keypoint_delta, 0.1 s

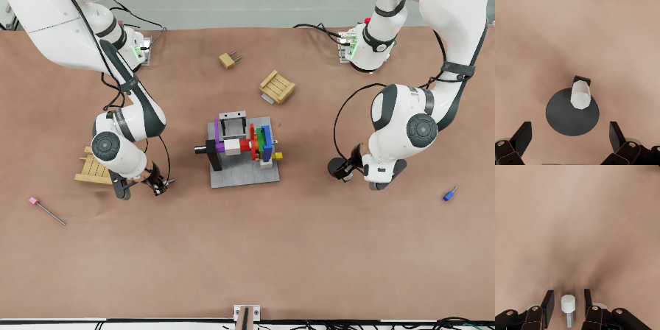R -329 910 266, 4 100 2, -44 0 90, 38. L 311 837 304, -12 98 13, -76 0 -65, 89. Camera 932, -2 94 34, 100 2 0

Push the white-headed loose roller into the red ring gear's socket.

R502504499507499498501500505 L500500500503500503497500497
